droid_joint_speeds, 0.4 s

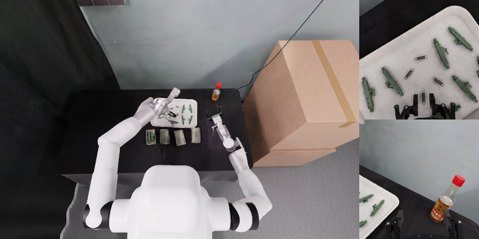R joints 12 35 -26 -80 15 -6 -1, 598 -234 118, 95 30 -10, 32 -88 35, 71. L joints -77 5 104 -41 -95 45 5, 610 24 38, 35 -23 -91, -53 -85 1, 21. Camera -4 -22 1184, 45 -1 -90, 1 -100 1

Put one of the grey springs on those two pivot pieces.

[0.00, 0.00, 0.00, 0.00, 0.00, 0.00, 0.00, 0.00, 0.06, -0.06, 0.04, 0.13, 0.05, -0.06, -0.08, 0.70]
